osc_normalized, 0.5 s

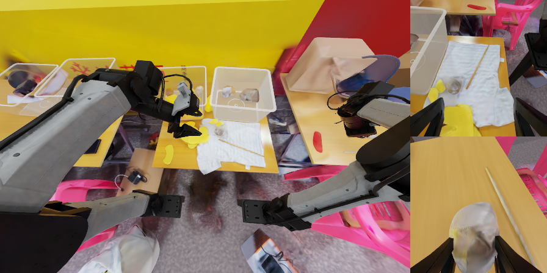R 321 -619 65, -10 -81 -58, -98 18 -8, 41. L 268 57 182, 3 -81 -58, -100 -5 1, 76. Camera 57 10 509, 44 6 -90, 5 -100 -4

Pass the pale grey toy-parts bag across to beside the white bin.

[-0.145, 0.356, 0.082, 0.006, 0.012, 0.549, 0.26, 0.000, 0.000, 0.000, 0.000, 0.000, 0.000, -0.55]
